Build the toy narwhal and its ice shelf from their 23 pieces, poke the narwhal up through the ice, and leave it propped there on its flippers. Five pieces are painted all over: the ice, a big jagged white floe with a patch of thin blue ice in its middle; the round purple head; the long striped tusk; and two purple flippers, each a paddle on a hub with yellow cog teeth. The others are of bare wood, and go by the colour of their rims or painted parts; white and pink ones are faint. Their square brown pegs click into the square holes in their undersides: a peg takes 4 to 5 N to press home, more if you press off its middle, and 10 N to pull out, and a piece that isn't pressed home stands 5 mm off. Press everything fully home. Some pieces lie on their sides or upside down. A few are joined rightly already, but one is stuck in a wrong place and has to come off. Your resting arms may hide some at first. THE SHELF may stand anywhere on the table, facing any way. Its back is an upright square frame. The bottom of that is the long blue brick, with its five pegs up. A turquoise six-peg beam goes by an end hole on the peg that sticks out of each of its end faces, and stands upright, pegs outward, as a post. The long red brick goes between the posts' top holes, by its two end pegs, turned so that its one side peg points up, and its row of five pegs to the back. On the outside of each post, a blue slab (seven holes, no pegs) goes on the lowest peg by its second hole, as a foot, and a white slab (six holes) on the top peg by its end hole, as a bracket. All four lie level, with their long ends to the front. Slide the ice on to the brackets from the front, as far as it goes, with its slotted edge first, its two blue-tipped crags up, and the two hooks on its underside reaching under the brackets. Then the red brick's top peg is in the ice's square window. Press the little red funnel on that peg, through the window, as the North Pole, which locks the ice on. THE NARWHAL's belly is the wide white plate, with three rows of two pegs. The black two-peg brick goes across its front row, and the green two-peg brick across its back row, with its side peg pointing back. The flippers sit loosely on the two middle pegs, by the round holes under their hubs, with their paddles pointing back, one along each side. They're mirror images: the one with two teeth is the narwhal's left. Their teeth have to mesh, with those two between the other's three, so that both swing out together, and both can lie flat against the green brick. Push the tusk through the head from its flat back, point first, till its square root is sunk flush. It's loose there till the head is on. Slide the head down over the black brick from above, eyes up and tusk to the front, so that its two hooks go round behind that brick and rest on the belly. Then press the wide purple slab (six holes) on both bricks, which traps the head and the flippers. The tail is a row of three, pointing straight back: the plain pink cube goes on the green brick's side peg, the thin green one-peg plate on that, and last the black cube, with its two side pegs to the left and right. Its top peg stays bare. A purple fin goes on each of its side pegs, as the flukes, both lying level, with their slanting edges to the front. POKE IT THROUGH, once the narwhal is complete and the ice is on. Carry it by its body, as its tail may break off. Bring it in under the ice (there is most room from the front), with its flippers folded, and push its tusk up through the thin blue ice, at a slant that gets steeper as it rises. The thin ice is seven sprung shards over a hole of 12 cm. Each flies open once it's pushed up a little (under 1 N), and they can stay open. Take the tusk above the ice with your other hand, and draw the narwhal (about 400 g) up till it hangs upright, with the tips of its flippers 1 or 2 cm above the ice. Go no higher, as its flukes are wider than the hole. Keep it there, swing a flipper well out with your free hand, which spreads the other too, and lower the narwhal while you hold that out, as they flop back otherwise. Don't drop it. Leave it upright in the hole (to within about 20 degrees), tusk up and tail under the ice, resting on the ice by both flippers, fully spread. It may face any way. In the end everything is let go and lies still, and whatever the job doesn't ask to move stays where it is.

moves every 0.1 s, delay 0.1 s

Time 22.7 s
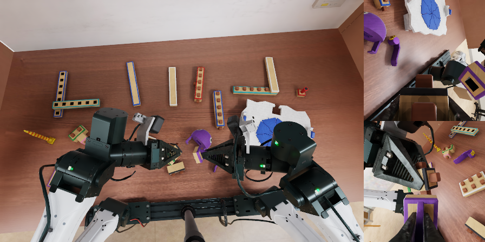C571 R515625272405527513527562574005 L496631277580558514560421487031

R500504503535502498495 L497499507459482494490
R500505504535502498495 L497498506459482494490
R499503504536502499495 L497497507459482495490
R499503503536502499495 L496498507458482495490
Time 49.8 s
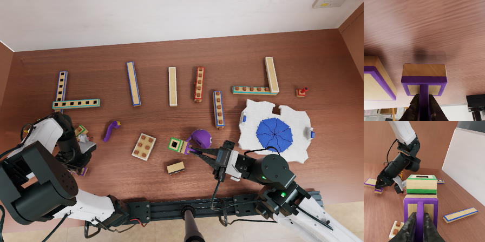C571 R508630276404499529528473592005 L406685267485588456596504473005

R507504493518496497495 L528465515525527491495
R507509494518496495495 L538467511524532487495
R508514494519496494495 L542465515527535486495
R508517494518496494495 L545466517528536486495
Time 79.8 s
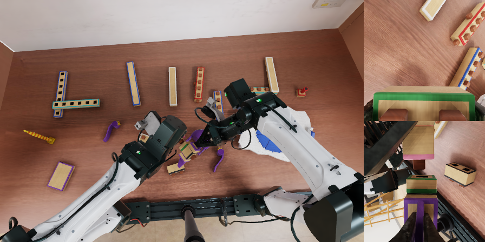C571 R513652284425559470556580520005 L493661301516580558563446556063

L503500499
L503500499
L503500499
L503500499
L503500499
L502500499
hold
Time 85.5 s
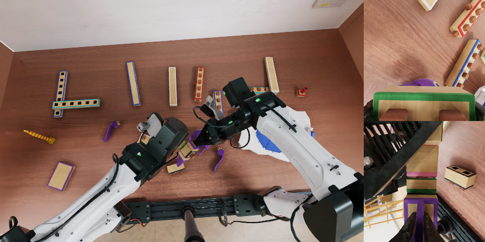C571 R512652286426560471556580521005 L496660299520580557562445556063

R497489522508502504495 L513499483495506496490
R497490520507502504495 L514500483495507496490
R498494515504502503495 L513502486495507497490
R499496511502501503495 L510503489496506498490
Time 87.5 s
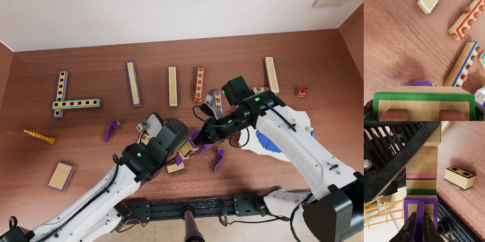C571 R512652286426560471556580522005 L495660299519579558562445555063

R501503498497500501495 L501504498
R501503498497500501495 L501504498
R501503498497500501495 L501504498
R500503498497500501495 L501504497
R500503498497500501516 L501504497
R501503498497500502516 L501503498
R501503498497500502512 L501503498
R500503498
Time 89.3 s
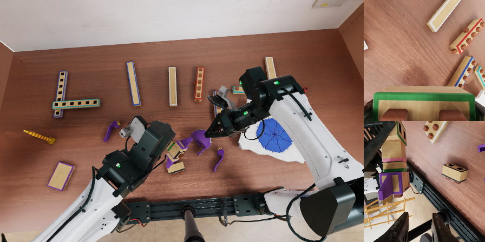C571 R520645290426560471556580522020 L481649296511576564552441561063

R480504507519479498511 L436444510513479498490
R476509508522475496511 L439446509512480497490
R473518506524470493513 L441452512510481498490
R472523506526467491509 L442457515507481499490
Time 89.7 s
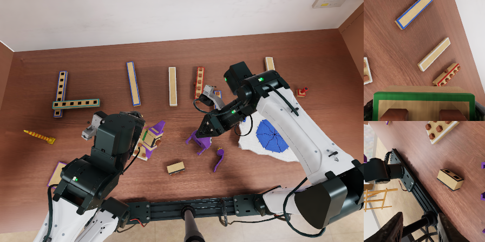C571 R512647291435568467550571550034 L459633299495568573535433565063

R472524507527465491513 L443456516507482499490
R473525508527464491509 L443452515509482498490
R475526506526463491513 L444452516509482498490
R477526505525461490509 L445452516509483498490
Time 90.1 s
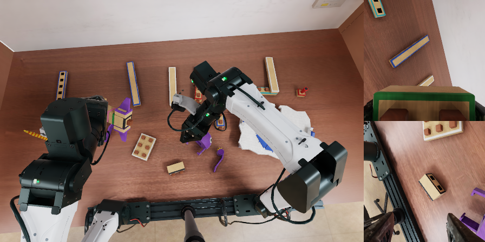C571 R501654291454582465530551581051 L439618303477562575518427566063

R477525506524460491512 L450454517510483497490
R477525508524460491509 L454459517510483495490
R477525508524459491513 L461464515509484496490
R477525508523459491509 L465468514508484498490
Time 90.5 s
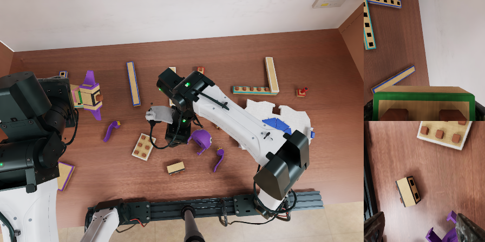C571 R491661292473593473496527596068 L423606310463557573504422563063

R477525509523458491513 L481475515508489499490
R478525510522458490509 L493479516509492499490
R478525510522457489512 L499495511504497499490
R477525510521457488509 L502508506499500499490
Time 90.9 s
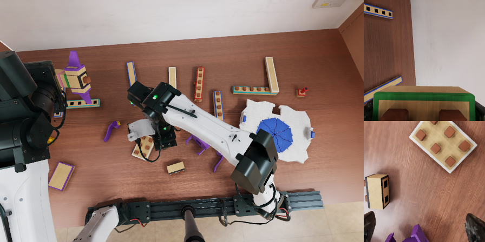C571 R480668293488599487457506590084 L420603315460554574500419559063

R474524512522457489507 L501509502
R471524514523457490500 L500507501
R474522514521460489500 L500506501
R477520513520462488500 L499506501
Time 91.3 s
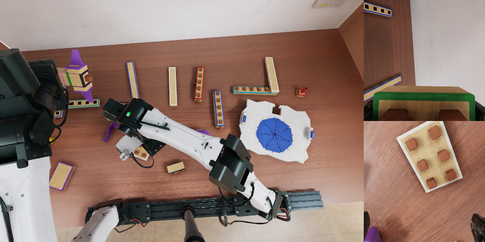C571 R469675294498600506423494564090 L420603315460555573500420560063

R483518512517468489500 L499506501
R486515511514473490500 L499505500
R491511510511480491500 L499505500
R494509509508485493500 L499505500
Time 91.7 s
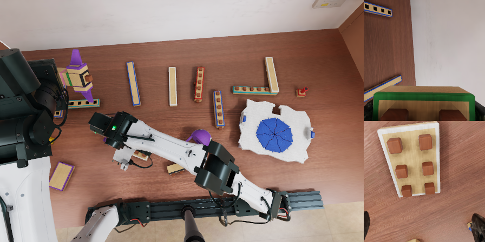C571 R463679296501598520408493539090 L420603316460555573500420560063

R502513504504492493500 L500505500
R508518501502497492500 L500505501
R509518500501499493500 L499505501
R509519499500500493500 L499505500
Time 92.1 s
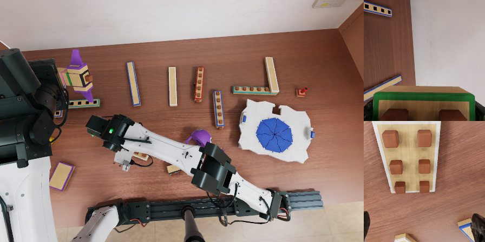C571 R463680296503597524406494534090 L420603316460555573500420560063

R509517499499500494500 L499505500
R508515499499500495500 L499505500
R508515499499500495500 L499505500
R507513499499500495500 L499505500
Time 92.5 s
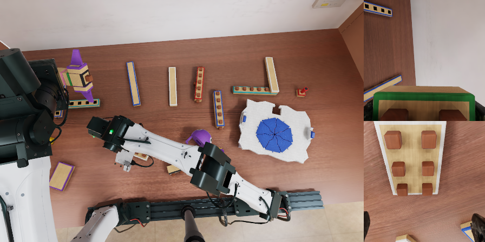C571 R464681296504597524406496534090 L420604316461556573500420560063

R506512500500500495500 L499503500
R506511500500500496500
R506511500500500496500
R506511500500500495500
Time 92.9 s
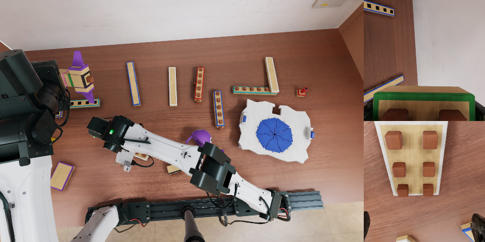C571 R464681296504597524406496534090 L420605316461556573499421561063

R506511499499500495500
R506511500500500496500
R504511500500500496500
R506510499499500496500
R506510500500500496500
R506510499499499496500
R506510499499500496500
R506510499500500496500
R510517506499499495500
R513524511499499494500
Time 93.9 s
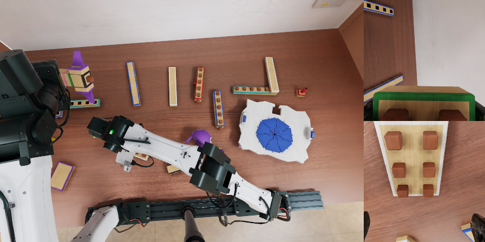C571 R464682296504597524406496534090 L420605316461556573499421561063

R514531512499499494500
R515535512498499494500 L500500500
R516529510498499493500
R515528508498499494500
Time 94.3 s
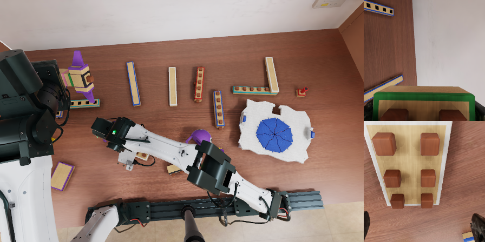C571 R464688298505597524406497533090 L420605316461556573499420561063

R512529506497499495500
R513530505497500495500
R512527505496500495500
R513526503496500495500
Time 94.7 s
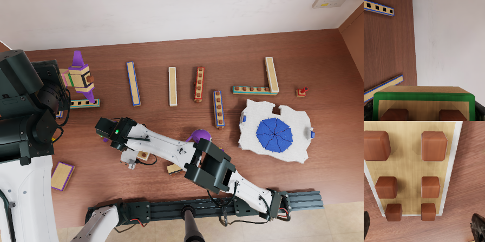C571 R464692299505597524406496533090 L420605316461556573499420561063

R512525503496500495500
R510520500497500496500
R508516498499501496500
R508513498499501496500
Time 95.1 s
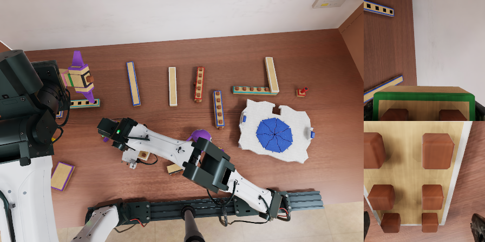C571 R465695299505597524406497533090 L420605316460556573499420560063

R507512497499501496500
R507512498499501496500
R507512498499501496500
R507512498499501496500
R507512498499501496500
R507511498499501496500
R507512498499501496500
R507512498499501496500
R507512498499501496500
R507512498499501496500
R507512498499500496500
R507511498499500496500
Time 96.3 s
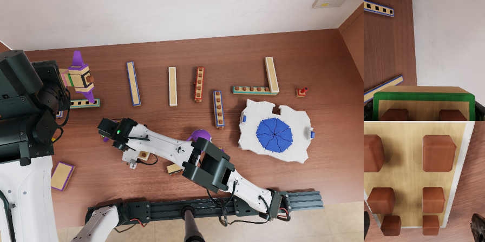C571 R465695299506597523406497534090 L420605316460556573499420560063

R506508498500500497500
R505506499
R505505499
R503504500
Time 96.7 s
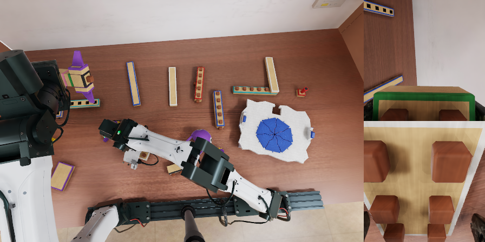C571 R466697299507597523406499534090 L420605316460556573499420560063

R503504500
R503503500
R503503500
R503503500
R503504500
R503504500
R502503500
R502503500
R502503499
R502503499
R502503500
R501502500
R501502500
R501502500
R501502500
R501502500
R501502500
R501502500
R501502499500500499460
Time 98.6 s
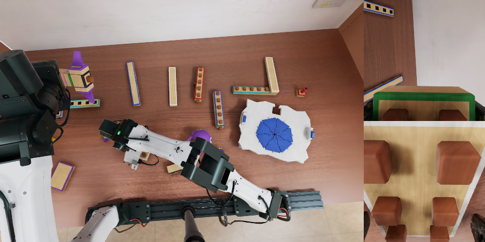C571 R466697299508597524406499534090 L420605316460556573499420560063

R501502499500500499460
R501502500500500499460
R501501500499500500460
R500501500499500500460
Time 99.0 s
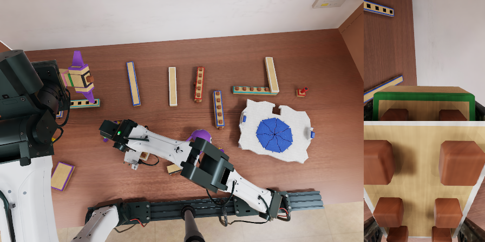C571 R466697299508597524406500534063 L420605316460556573499420560063

R501501500499500500460
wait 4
R496476501501501503490
R492451503502503506490
R501445509502515507490
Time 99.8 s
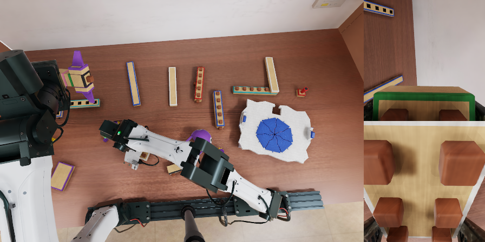C571 R468695298511597522406503534063 L420605316460556573499420560063

R506447516504526510490
R523465506500537506490
R535475499498543505490
R536476498499547507490
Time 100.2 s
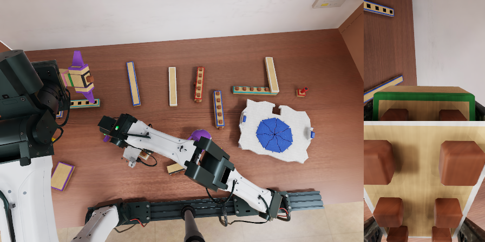C571 R474690299518597518419504558063 L420605316460556573499420560063

R536477496500548507490
R527482500502546508490
R521488502503543508490
R514502502502535506490
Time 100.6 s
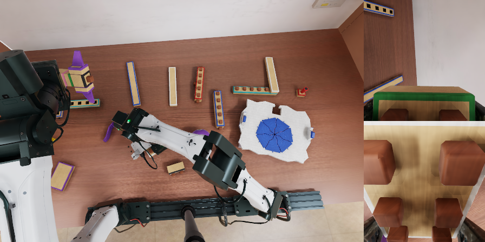C571 R486690297524597509451504587063 L420605316460556573499420560063

R509512501501529504490
R503510501501519503490
R500507502501512503490
R499508503500507503490
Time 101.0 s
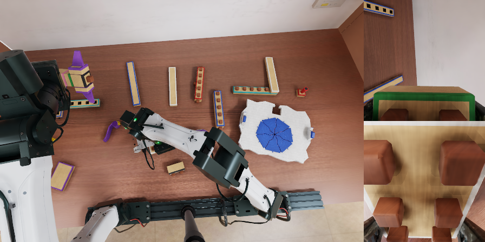C571 R488695297524597506471501596063 L420605316460556573499420560063

R501510502499505502490
R501506501500502500490
R500501501502500499490
R500501500
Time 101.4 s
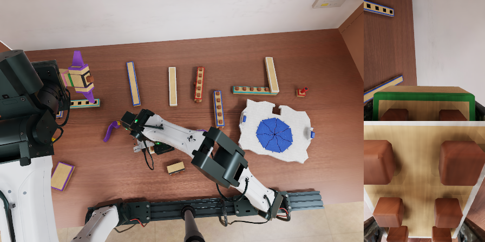C571 R488697297523597506473501596063 L420605316460556573499420560063

R500501500
hold
hold
hold
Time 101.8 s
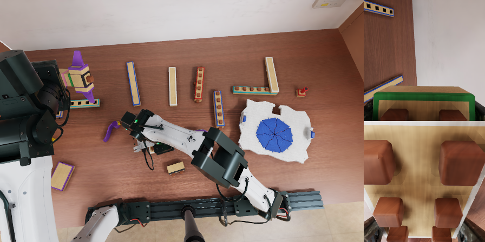C571 R488697297523597506473500596063 L420605316460556573499420560063

hold
R500501501501499499516 L489512492494496501490
R500501501501499499516 L477524485489491501490
R495473503502499502514 L472540481484490501490
R488444505504499506500 L469549481482490501490
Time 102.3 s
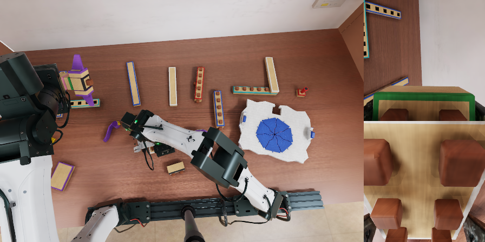C571 R489697297525597507473500596077 L416610313457561566495425566063

R485432506505500508500 L469559481479491500490
R482429506506500510500 L467565480476491500490
R491458502503500505500 L465568482476491500490
R496487500501499502500 L465567483476491501490
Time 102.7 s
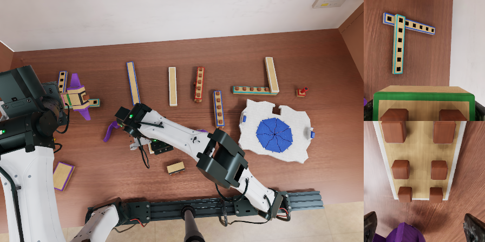C571 R487684297524597507473500596077 L407630307453575547486441580063

R499496499 L465567482476491501490
R499496499 L465567480476491501490
R499495499 L466569477475490501490
R499494499 L467568476474490501490
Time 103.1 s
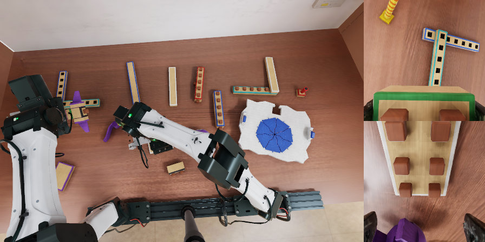C571 R487684297525597507473500596077 L397651303450584523477462589063

R499494499 L467568476475489500490
R499494499 L467568476476487500490
R499494499 L467557483480488502490
R499494499 L466545491483489503490
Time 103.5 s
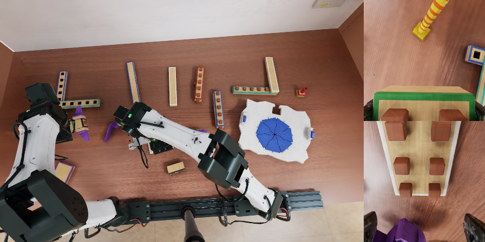C571 R487684297525597507473500596077 L388674298451587497466484593063

R499494499 L473536494487491504490
R498494499 L477530497490493504490
R498494499 L488527490491495503490
R498494500 L496527483491496501490
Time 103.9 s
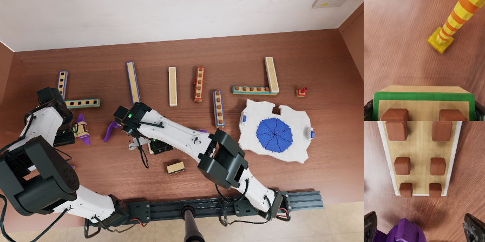C571 R487684297525597507473500596077 L384686297452586484461496592063

R498494500 L498524484493497500490
R498494500 L499524485494497500490
R498494500 L501518492495500498490
R498494500 L505514496495502497490
